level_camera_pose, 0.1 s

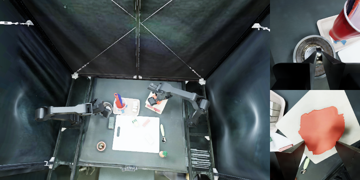R 175 1115 390, 0 100 0, 90 0 43, 64. L -263 1160 346, 37 84 39, 87 -15 -47, 9. Camera 1243, -1 92 40, 100 1 0
R544779347500600500590500543064 L434790337537584539587485453009

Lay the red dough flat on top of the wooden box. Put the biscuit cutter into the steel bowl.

R544779347500600500591500542060 L434792337536584539587485453003
